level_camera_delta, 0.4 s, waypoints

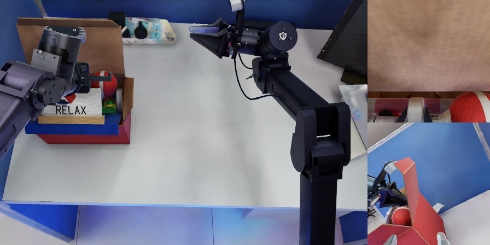R 60 623 517, -99 -12 5, -1 51 86, 36. L -200 660 419, -2 79 61, 100 0 3, 12. Camera 868, 5 90 43, 100 -5 0

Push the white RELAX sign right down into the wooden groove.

R500500500500500500501 L501534494496501501488
